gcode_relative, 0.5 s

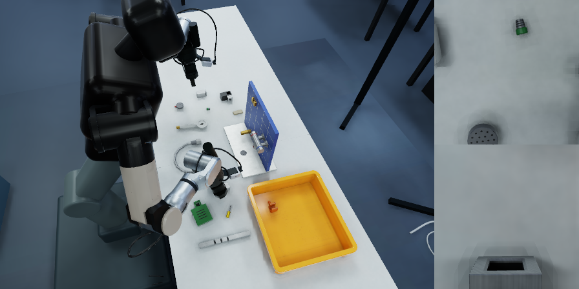R 247 -179 15, 26 3 -96, 14 -99 0, 26. L 246 317 182, 11 -8 -99, -7 -100 7, 54. Camera 92 -727 1114, 15 57 -81, 97 -26 0

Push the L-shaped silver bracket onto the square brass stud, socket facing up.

T1 G91 G1 X2.3 Y9.3 Z30.9 A-0.4 B0.3 C-2.8 S0.0
